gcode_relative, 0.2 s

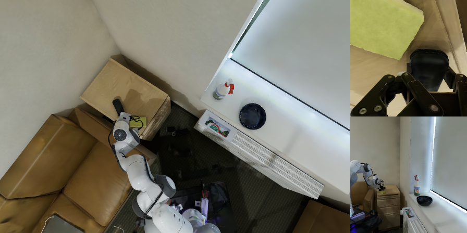R 764 350 24, 45 12 -89, -25 97 1, 54. Camera 491 28 1373, 15 -4 -99, -19 -98 1

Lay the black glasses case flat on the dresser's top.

G91 G1 X0.3 Y0.4 Z-0.7 A-0.2 B0.0 C0.2 S68.6
